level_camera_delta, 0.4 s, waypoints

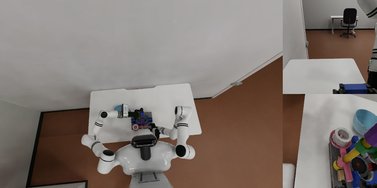R 71 1266 140, -56 79 25, -5 -33 94, 30. L -4 1082 222, 90 43 6, 7 0 -100, 44. Camera 1396, -1 93 36, 100 1 0

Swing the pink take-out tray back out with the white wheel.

R510483497501500500501 L490549497499500509456
